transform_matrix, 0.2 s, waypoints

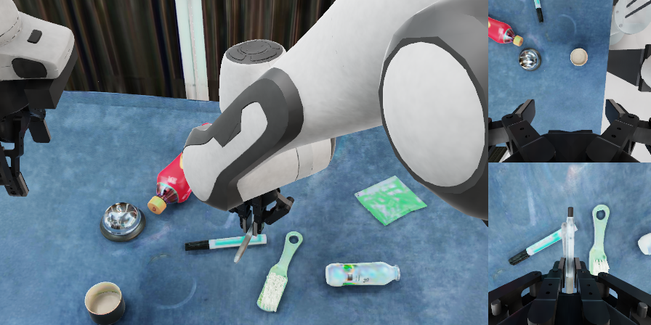R 417 -14 100, -3 -1 -100, -32 -95 2, 10. L 330 260 314, -1 0 -100, -100 -3 1, 85. Camera -114 -40 815, 68 5 -73, 7 -100 0
right matrix: 0.948 -0.318 -0.034 0.417 -0.318 -0.948 -0.006 -0.014 -0.030 0.017 -0.999 0.100; gripper: 0.010
left matrix: 0.026 -1.000 -0.010 0.330 -1.000 -0.026 -0.004 0.260 0.003 0.011 -1.000 0.314; gripper: 0.085

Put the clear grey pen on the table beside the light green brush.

right matrix: 0.939 -0.343 -0.002 0.384 -0.343 -0.939 0.002 0.003 -0.002 -0.002 -1.000 0.104; gripper: 0.000
